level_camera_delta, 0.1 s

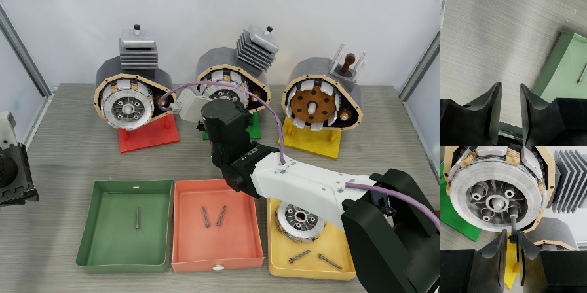R 37 520 506, -5 22 98, 50 -84 21, 9. L -376 544 293, -16 88 44, 94 0 35, 23. Camera 709, 0 80 60, 100 0 0

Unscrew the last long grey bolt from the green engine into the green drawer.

R499502497502501493491 L491504495491504498501
